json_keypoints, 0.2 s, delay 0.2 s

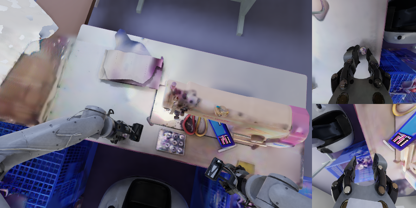R 279 -218 132, 7 20 -98, 94 -35 -1, 49. L 349 206 14, -1 -35 -94, -100 2 0, 18. Camera 297 90 916, 24 1 -97, 22 -97 5
{"right": {"points": [271.3, -241.2, 249.5, 246.9, -205.8, 132.3, 311.6, -229.7, 131.9]}, "left": {"points": [349.8, 247.4, 126.3, 330.0, 206.3, 13.7, 368.2, 205.6, 13.7]}}

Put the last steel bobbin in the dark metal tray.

{"right": {"points": [271.4, -240.9, 249.6, 246.4, -205.5, 132.3, 312.4, -229.8, 132.0]}, "left": {"points": [351.4, 230.6, 162.2, 336.6, 189.6, 49.5, 365.1, 189.1, 49.5]}}
